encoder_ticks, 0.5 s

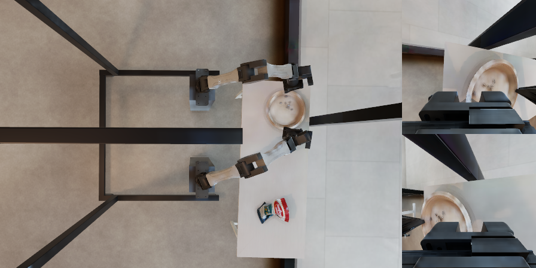R joints 25 140 107 -30 -13 32, 461 26 46, 31 38 -87, -1 -91 -40, 11. L joints 7 134 97 -37 23 -2, 463 237 44, 30 -36 -88, 3 -92 38, 12. Camera -48 -11 1998, 2 0 -100, 100 0 2
2328,3642,3265,1709,1905,2412,11,2127,3578,3156,1629,2310,2026,12

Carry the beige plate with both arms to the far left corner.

2332,3674,3282,1733,1915,2420,0,2134,3601,3160,1658,2328,2039,0
